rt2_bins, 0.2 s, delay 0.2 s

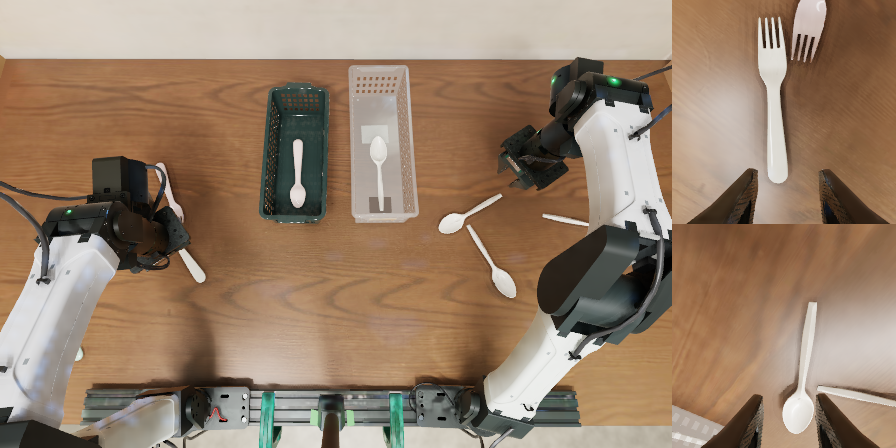R 419 -337 102, -1 8 -100, -83 -56 -4, 29. L 290 295 102, 14 10 -99, 58 -81 0, 34. Camera 147 -6 750, 27 0 -96, 0 -100 0

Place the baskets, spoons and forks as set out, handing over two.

0 128 125 127 128 129 125 175 127 130 125 128 128 130 159
